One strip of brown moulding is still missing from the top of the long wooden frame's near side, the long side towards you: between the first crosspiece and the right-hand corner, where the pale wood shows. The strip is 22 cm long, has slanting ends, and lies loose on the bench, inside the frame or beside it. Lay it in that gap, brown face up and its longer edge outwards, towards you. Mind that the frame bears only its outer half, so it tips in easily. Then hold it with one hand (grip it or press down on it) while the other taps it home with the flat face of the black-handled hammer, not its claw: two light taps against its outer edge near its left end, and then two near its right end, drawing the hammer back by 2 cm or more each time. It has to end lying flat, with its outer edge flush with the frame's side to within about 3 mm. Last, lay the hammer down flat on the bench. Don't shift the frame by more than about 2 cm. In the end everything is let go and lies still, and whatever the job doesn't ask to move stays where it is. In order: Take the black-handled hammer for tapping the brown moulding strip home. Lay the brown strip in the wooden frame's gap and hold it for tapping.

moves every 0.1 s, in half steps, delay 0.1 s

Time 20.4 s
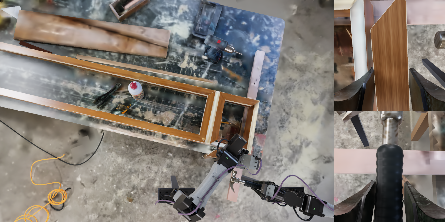C580 R608796209419553526528495596033 L584786243561578484476498403038

L526520506498496500490
L528522506
R502504500 L525520508
R502504498 L523518512
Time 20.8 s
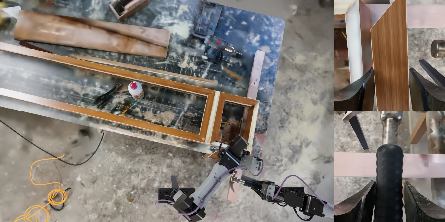C580 R608795209419552527528495596033 L585787241560578483476497403038

R502504498 L519518513
R502504498 L517518513
R502504498 L515518513
R502504498 L515518513
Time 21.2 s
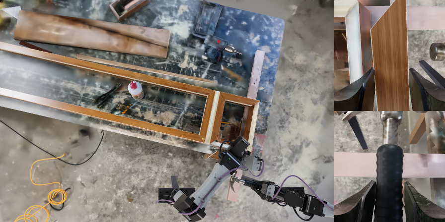C580 R608795209419552527529495596033 L586787241560578483477497403038

R502504498 L513514513
R502504498 L509508509
R502504498 L506502504
R502504498
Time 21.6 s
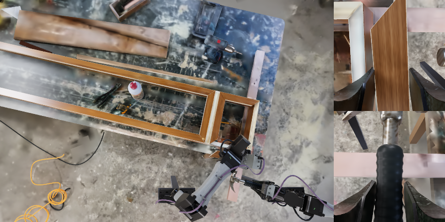C580 R608795209419552527529495596033 L588789242561578484478497403038

R502504498
R502504498
R502504498
R502504498
R473504506 L499500514498504500490
R445504516502498498490 L498500528498508500490
R418500524 L499502542498510500490
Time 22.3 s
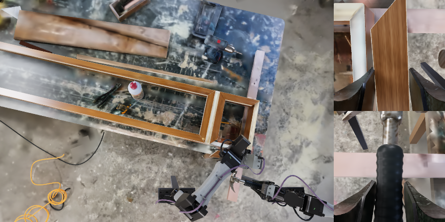C580 R607796209419552527528495596033 L588790243561578484478497403038

R403492531508496503490 L499496546500512498490
R397474536511494511490 L499500540500510496490
R391460540515494515490 L502508532498510496490
R392456550515492517490 L502514526496508496490
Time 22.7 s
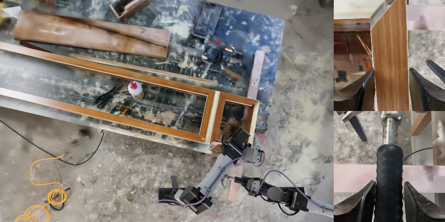C580 R596802213424560525527494596033 L589793251559579483476498403038

R398462557513490515490 L504514524496508496490
R431468543511492513490 L503500518498506494490
R446474548509486511490 L503492512500506494490
R458480547509482511490 L503488512501504492490
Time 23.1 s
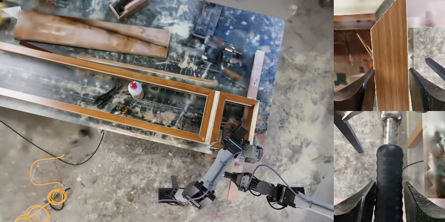C580 R584799219422556526526492596033 L589798253558579481474495403038

R458484553507480509490 L503492512500504494490
R472486546508486507490 L505494512500504494490
R484484533508490507490 L505494512500504494490
R490482527507494509490 L503494512500504494490
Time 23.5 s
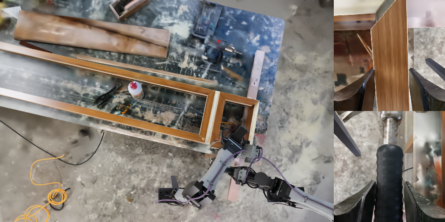C580 R581799226420555524523492597033 L589798253558579480474495404038

R492484525506496506490 L503494512500504494490
R494486528506498506490 L503494512500504494490
R494488528506498504490 L503494512502502494490
R494488528506498504490 L503496512502502494490
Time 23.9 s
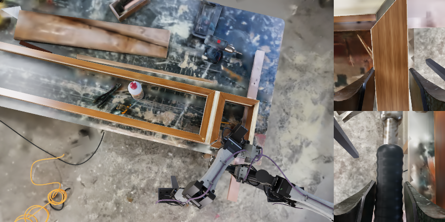C580 R581798229420554525525492597033 L589798253558579480473495404038

R494488528506498504490 L503496510
R492488521506496504490 L503496508
R489490517506496504490 L504496506
R487490511506494504490 L504496504
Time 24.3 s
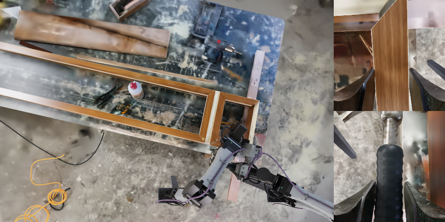C580 R583798231420554527527491596033 L589798255559578480473496404038

R487490511506494504490 L502496502
R487490511506494504490
R487490511504494504490
R489490509504496504490
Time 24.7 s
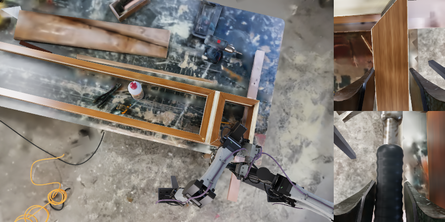C580 R582798232420554527526491596033 L590798255560578480473497404038

R492490505504496504490
R496492502
hold
hold
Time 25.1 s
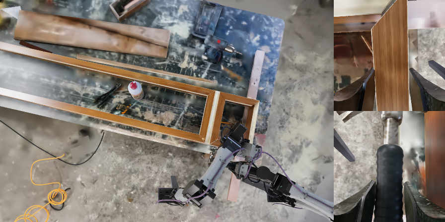C580 R581797233418552526524490597033 L590798255560578480473497404038

hold
hold
R509500517500506500490 L500504500
R518500533500512500490 L500508500500498500490
R526502548500516500490 L500508498
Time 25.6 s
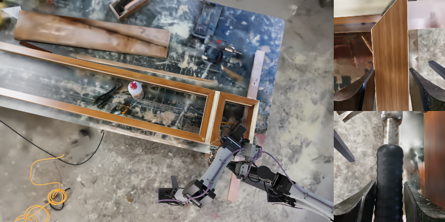C580 R581797234419552527525490596033 L590798255560577480472497404038

R530502552500518500490 L498508498
R520500534500512500490 L496510494
R513502519498510498490 L495510492
R498502498500504498490 L495510492
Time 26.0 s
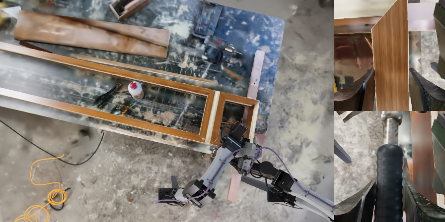C580 R584797238419551529528491595033 L590798256561577481473498404038

R486502475500496498490 L495510492
R475502454500490498490 L495510492
R469502437500484498490 L495510492
R476504450498488498490 L494508494
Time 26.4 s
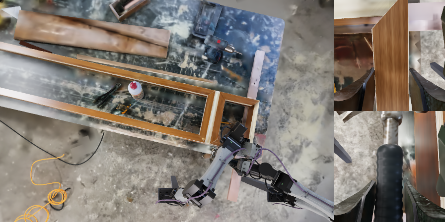C580 R582796235418551527525490596033 L590798256561577481473498404038

R490504475 L494508494
R511504517498510498490 L494508494
R525506544498518498490 L494508494
R537506565498526498490 L494508496
